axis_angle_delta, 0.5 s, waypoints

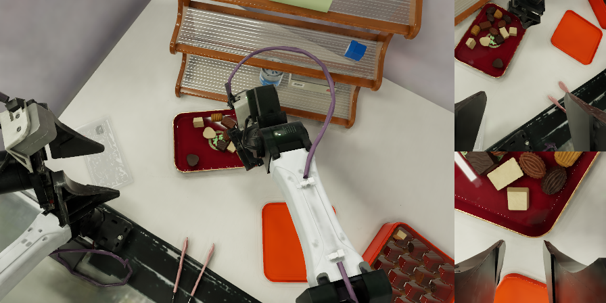R 343 35 74, 17 31 -94, 86 -50 -1, 41. L 135 213 319, 70 -56 -44, -50 -83 24, 86. Camera 150 -2 761, 23 14 -96, 51 -86 0

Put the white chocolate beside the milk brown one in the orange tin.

right position: 0.6 2.9 -0.6; rotation: 0.74 -0.66 -0.15 3.3; gripper: 4.1
left position: 0.0 -0.1 0.0; rotation: 0.69 0.34 0.64 0.4
